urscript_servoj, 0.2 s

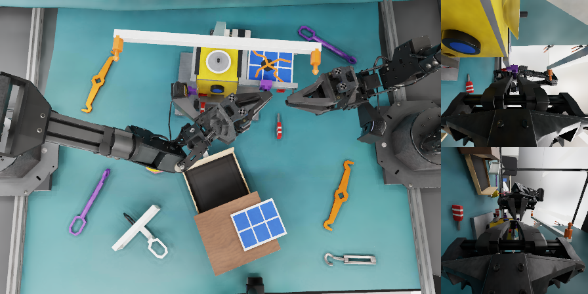R joints -48 9 71 118 85 99, 66 -156 144, -25 97 0, 0 0 100, 16. L joints -7 27 21 -50 -60 -59, 70 -91 161, 57 -82 0, -1 0 100, 8. Camera -150 0 778, 20 -1 -98, -2 -100 0
servoj([-0.8397, 0.1608, 1.2333, 2.0581, 1.4915, 1.7345]) # right
rq_move(192) # right
servoj([-0.1284, 0.4761, 0.3677, -0.8773, -1.0541, -1.0300]) # left
rq_move(222) # left

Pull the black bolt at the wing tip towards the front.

servoj([-0.8231, 0.1620, 1.2360, 2.0703, 1.4912, 1.7383]) # right
rq_move(225) # right
servoj([-0.1289, 0.4959, 0.3803, -0.8814, -1.0529, -1.0333]) # left
rq_move(255) # left
